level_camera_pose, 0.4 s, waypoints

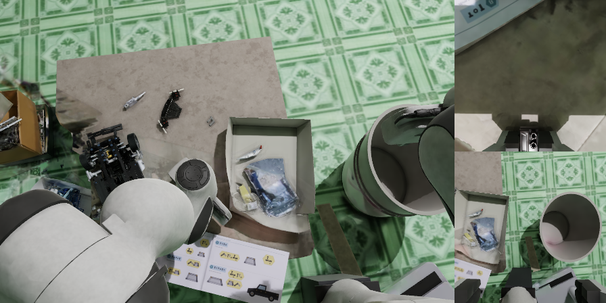R 342 550 193, 2 100 1, 100 -2 9, 78. L -68 976 162, 0 100 0, -70 1 71, 13. Camera 989, 0 96 29, 100 0 0
R586637298502600501600498509078 L483744291500600500430501571013

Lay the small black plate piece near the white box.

L483743291501600500430501571028
